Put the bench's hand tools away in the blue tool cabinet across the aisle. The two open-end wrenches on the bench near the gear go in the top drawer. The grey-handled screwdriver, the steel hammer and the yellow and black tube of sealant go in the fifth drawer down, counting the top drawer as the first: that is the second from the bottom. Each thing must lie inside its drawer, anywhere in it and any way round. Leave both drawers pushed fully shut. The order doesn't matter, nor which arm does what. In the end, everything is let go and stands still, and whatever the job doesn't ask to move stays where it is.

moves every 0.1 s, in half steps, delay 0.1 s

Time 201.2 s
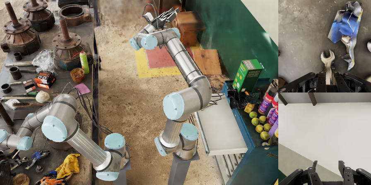C547 R555683581575462554537457418056 L314868438500600500570500428014

L500500500500500500486
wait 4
L499480512
L495462526
L495432556500502500490
L493406584500506500490
L498394613500514500490
L501390633500522500490
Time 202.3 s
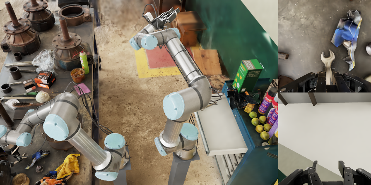C547 R555683581575462554537457418056 L313860445500600500569500427014

L506392646500528500490
L506418616500524500490
L507418618500526500490
L509418622500526500490
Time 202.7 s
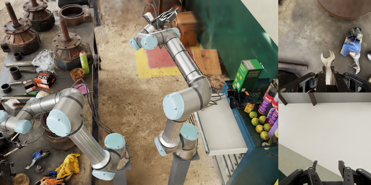C547 R555683581575462554537457418056 L314849461500600500561500421014

L509410636500528500490
L510402646500532500490
L511398655500532500490
L509420620500526500490
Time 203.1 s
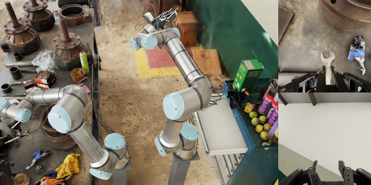C547 R555683581575462554537457418056 L315839477501600500551499414014

L509420622500526502490
L509418624500526502490
L509410636502530502490
L510404646500532500490
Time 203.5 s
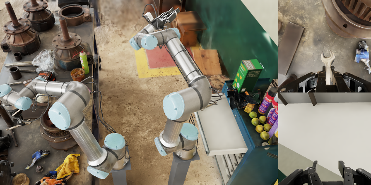C547 R555683581575462554537457418056 L316829492500600500541499409014

L511400653500534500490
L509422618500526500490
L511424620500526500490
L511422622500526500490
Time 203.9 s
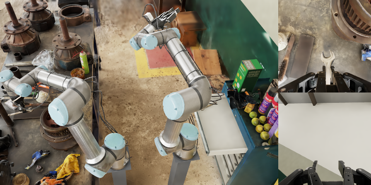C547 R555683581575462554537457418056 L317818508500600500530500404014

L511416634500528500490
L509422622500526500490
L509432608500522500490
L507454575500516500490
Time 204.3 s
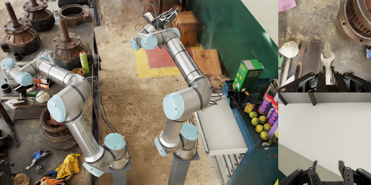C547 R555683581575462554537457418056 L319809523500600500519500402014

L504470549500510500490
L503484527
L500492514
L499498508
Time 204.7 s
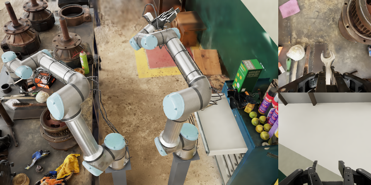C547 R555683581575462554537457418056 L319805528500600500515500401014

L500500504
hold
hold
hold
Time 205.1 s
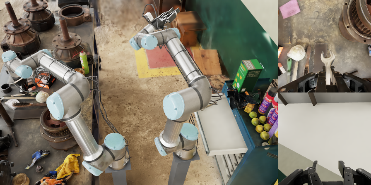C547 R555683581575462554537457418056 L319805529500600500515500401014

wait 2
L503500506
L514502530500506500490
L534504565500514500490
L559508608500526500490
L589510654500538500490
L624514697500548500490
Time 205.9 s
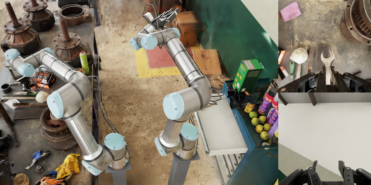C547 R555683581575462554537457418056 L324806537500600500508500400014

L664516734500558500490
L638514689500548500490
L671516709500556500490
L712520724500564500490
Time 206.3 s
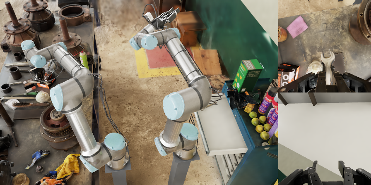C547 R555683581575462554537457418056 L341808562500600499486499401014

L679516682500552500490
L730518704500562500490
L677514649502546500490
L736518673502558500490
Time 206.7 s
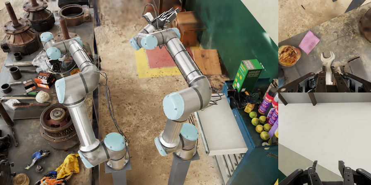C547 R555683581575462554537457418056 L365810586500600499463499407014

L685514628502544500490
L757518653500560500490
L703514614500546500490
L779520634500562500490
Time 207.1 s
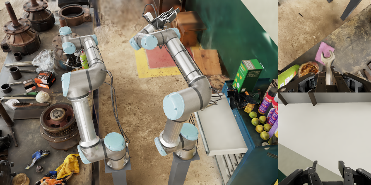C547 R555683581575462554537457418056 L391812604500600500444500417014

L721516600500548500490
L801520610500564500490
L738516580500550500490
L818520582500564500490
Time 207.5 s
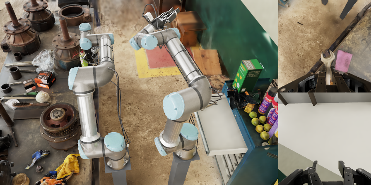C547 R555683581575462554537457418056 L425814618500600500424500434014

L751516558500550500490
L832522552500566500490
L758516534500550500490
L836522520500566500490
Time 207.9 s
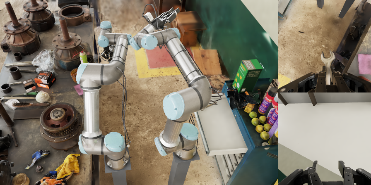C547 R555683581575462554537457418056 L456816625500600500412500452014

L761518509500550500490
L836522486500564500490
L760518482500550500490
L832522453500564500490
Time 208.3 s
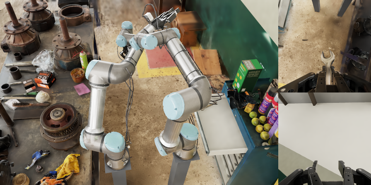C547 R555683581575462554537457418056 L491819625500600500403500474014

L755516458500550500490
L820522423500564500490
L744516434500548500490
L803522397500560500490
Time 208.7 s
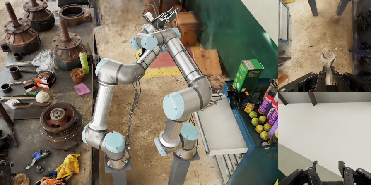C547 R555683581575462554537457418056 L526821619500600499400500497014

L731516414500546500490
L782520376500558500490
L712516400500544500490
L756520359500556498490
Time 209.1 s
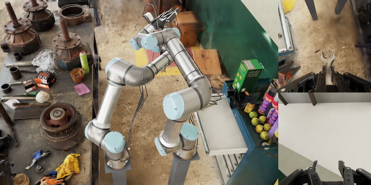C547 R555683581575462554537457418056 L557823607499600499402500519014

L694516387500542498490
L729518349500552498490
L672514381500540500490
L701516346500548500490
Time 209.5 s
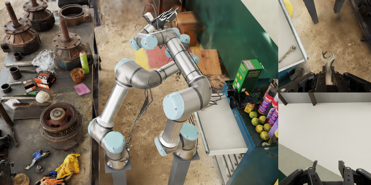C547 R555683581575462554537457418056 L583825592500600500408500538014

L712518319500552500490
L670516350502542500490
L674516332502544500490
L660516333502542500490
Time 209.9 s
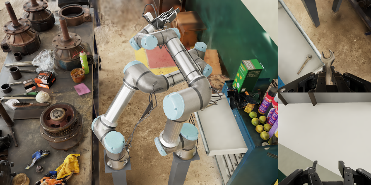C547 R555683581575462554537457418056 L608828571500600500418500557014

L650516333500542500490
L628514349500536500490
L595510383500528500490
L562506421500518500490
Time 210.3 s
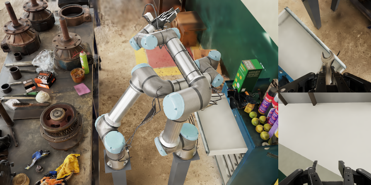C547 R555683581575462554537457418056 L622829554500600500427500568014

L536504454500510500490
L519502476
L509500489
L505500495
